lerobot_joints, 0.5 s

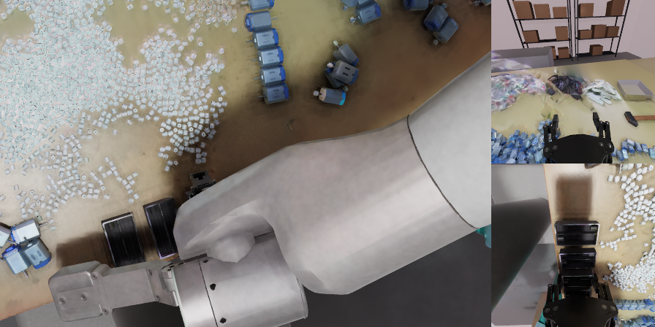R joints 97 -1 -126 -114 127 54 -37, 189 -40 21, 0 -17 -99, 100 -1 0, 57. L joints -11 16 -1 -116 -18 52 0, 570 232 254, 96 -13 -26, -14 -99 -1, 70. Camera 346 94 694, -16 -26 -95, -27 -91 30
{"right_j1.pos": 97.5, "right_j2.pos": -1.0, "right_j3.pos": -126.3, "right_j4.pos": -114.2, "right_j5.pos": 126.9, "right_j6.pos": 54.2, "right_j7.pos": -36.5, "right_grip.pos": 82, "left_j1.pos": -11.3, "left_j2.pos": 15.6, "left_j3.pos": -1.1, "left_j4.pos": -115.7, "left_j5.pos": -17.6, "left_j6.pos": 51.6, "left_j7.pos": -0.5, "left_grip.pos": 100}

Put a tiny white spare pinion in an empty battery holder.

{"right_j1.pos": 100.7, "right_j2.pos": 2.3, "right_j3.pos": -125.5, "right_j4.pos": -118.3, "right_j5.pos": 127.8, "right_j6.pos": 54.7, "right_j7.pos": -36.2, "right_grip.pos": 100, "left_j1.pos": -11.3, "left_j2.pos": 15.6, "left_j3.pos": -1.1, "left_j4.pos": -115.7, "left_j5.pos": -17.6, "left_j6.pos": 51.6, "left_j7.pos": -0.5, "left_grip.pos": 100}
